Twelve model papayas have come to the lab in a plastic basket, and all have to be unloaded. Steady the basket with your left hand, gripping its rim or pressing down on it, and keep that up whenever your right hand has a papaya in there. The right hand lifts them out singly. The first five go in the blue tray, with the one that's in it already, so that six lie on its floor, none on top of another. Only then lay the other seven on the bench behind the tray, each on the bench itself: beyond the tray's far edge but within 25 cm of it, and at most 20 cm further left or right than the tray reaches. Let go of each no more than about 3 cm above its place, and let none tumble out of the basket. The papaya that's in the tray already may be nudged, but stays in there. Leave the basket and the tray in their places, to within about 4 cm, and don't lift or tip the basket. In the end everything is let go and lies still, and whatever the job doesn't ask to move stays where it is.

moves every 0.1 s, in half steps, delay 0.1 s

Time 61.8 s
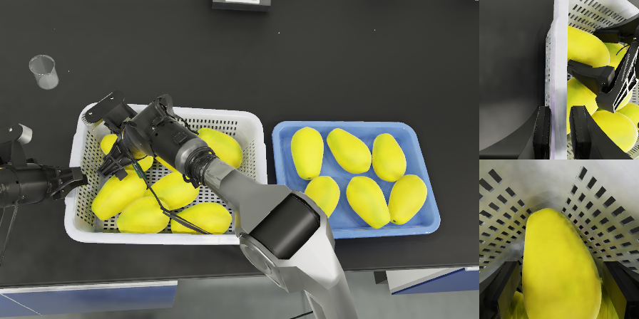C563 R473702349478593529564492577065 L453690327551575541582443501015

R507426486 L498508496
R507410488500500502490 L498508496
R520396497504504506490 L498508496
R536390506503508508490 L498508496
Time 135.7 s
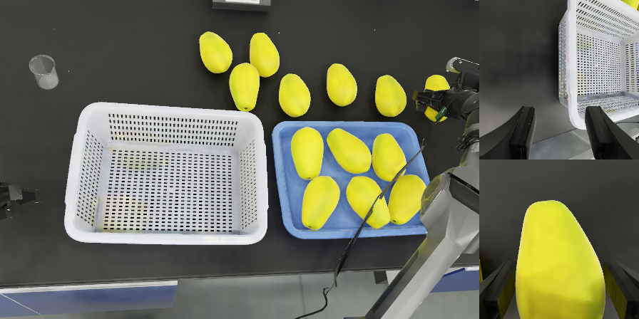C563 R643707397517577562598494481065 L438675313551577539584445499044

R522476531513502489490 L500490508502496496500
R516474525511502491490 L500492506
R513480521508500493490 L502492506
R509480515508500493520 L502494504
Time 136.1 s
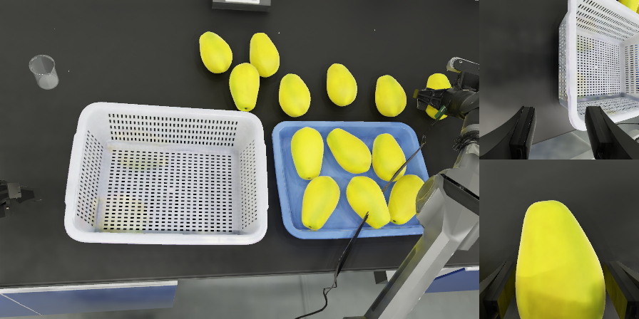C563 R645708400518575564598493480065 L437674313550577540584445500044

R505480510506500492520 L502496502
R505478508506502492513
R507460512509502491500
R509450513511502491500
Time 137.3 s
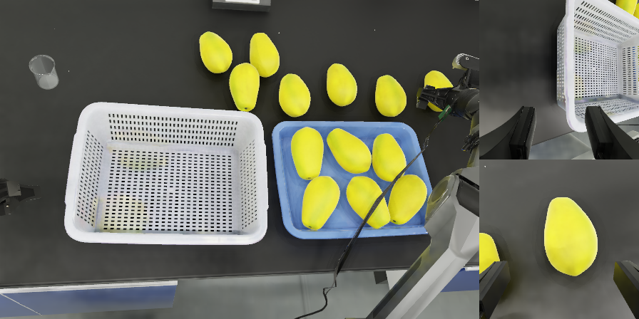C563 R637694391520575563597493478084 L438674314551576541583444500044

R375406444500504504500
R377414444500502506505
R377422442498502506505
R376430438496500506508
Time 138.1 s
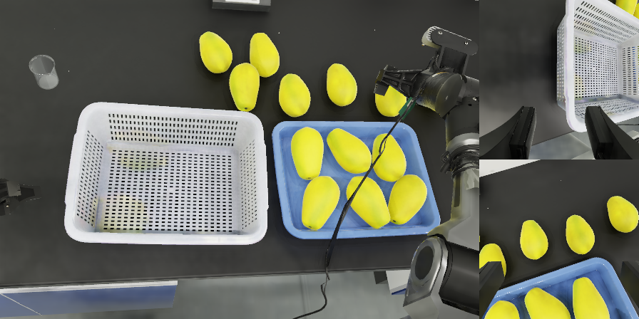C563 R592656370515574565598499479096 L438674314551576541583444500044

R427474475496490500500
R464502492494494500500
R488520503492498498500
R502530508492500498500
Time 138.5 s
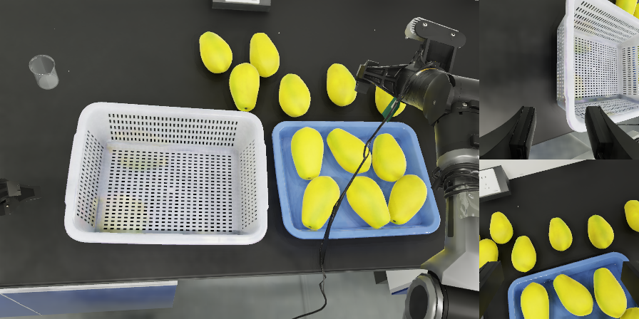C563 R583649366511573567599500484096 L438674314551576541583444500044

R503530510492500498500
R503530510492500500500
R503530512492500500500
R503528510494500500500
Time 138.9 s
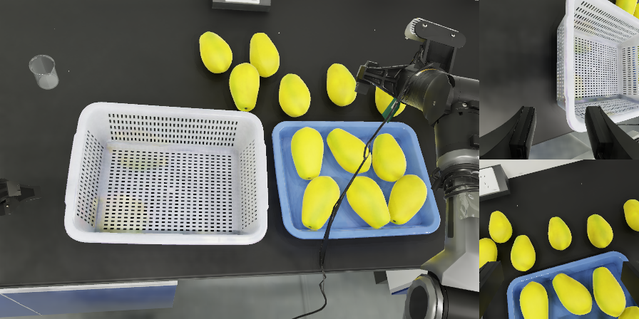C563 R583650366512574566599499483096 L438674314551576541583444500044

R503520508
R502508504
R500504504
hold
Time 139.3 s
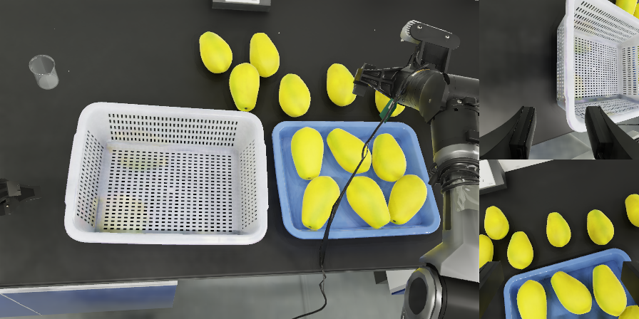C563 R583653366512576564599499483096 L438674314551576541583444500044

hold
hold
hold
hold
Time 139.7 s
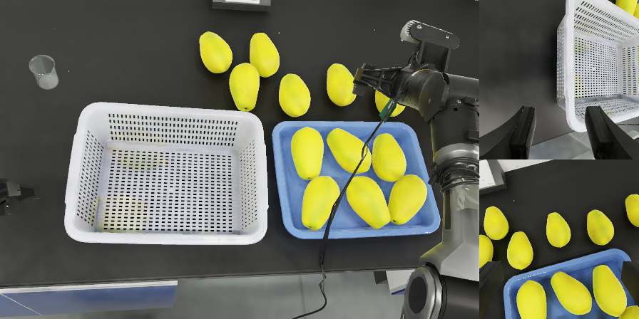C563 R583653367512575565599499483096 L438674314551576541583444500044

hold
hold
hold
hold
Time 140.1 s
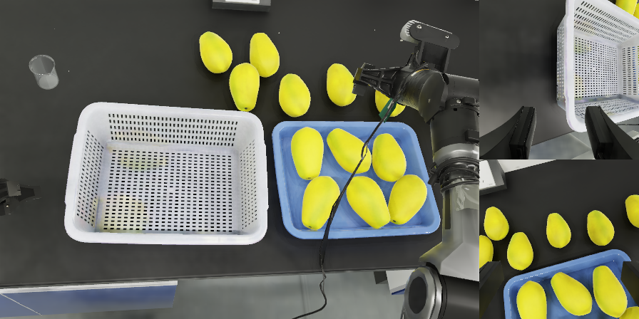C563 R583653367512575565599499483096 L438674314551576541583444500044

hold
hold
hold
hold
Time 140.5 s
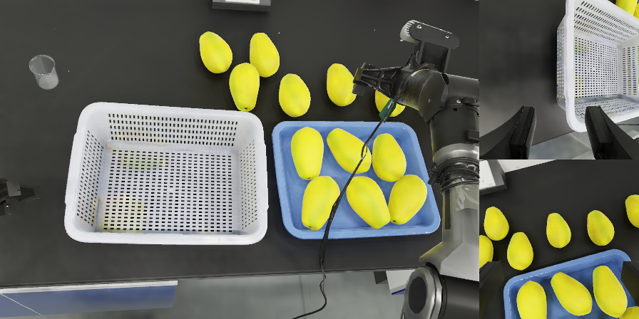C563 R583653367512575565599499483096 L438674314551576541583444500044

hold
hold
hold
hold
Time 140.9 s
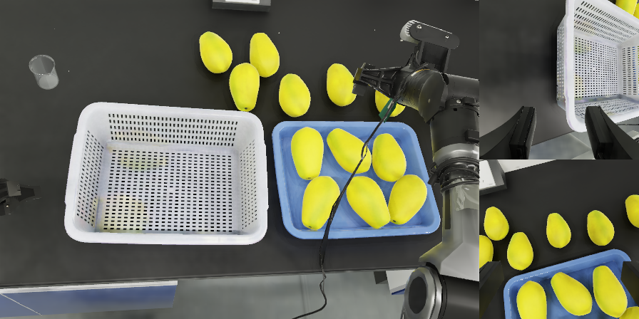C563 R583653367512575565599499483096 L438674314551576541583444500044

done
